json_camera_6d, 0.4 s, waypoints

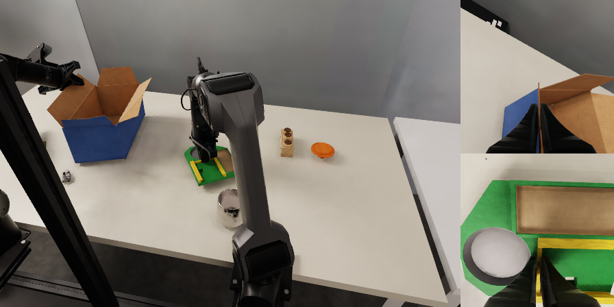R -73 11 903, -2 79 62, 37 58 -72, 4. L -468 -220 975, 41 -3 91, 84 -39 -39, 3. Camera 630, 1 -77 -64
{"right": {"position": [-0.073, 0.011, 0.903], "rotation": [0.927, -0.221, 0.303, 0.375, 0.579, -0.724], "gripper": 0.004}, "left": {"position": [-0.468, -0.220, 0.975], "rotation": [-0.368, -0.921, 0.129, 0.837, -0.389, -0.385], "gripper": 0.003}}

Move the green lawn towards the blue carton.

{"right": {"position": [-0.089, 0.016, 0.910], "rotation": [0.966, -0.157, 0.205, 0.258, 0.605, -0.753], "gripper": 0.000}, "left": {"position": [-0.468, -0.220, 0.975], "rotation": [-0.369, -0.921, 0.128, 0.837, -0.389, -0.386], "gripper": 0.000}}
